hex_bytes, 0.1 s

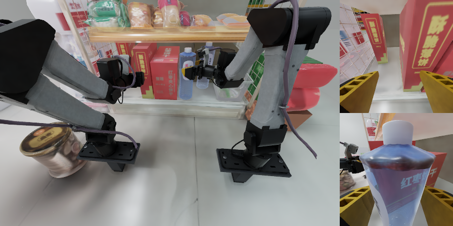R 83 249 622, -87 1 50, 50 4 87, 76. L -194 262 583, 11 16 98, 99 0 -11, 82. Camera 422, -2 66 75, 100 2 0

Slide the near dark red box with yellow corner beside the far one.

82381280E7FD8037F050B80278D8268278037F8219
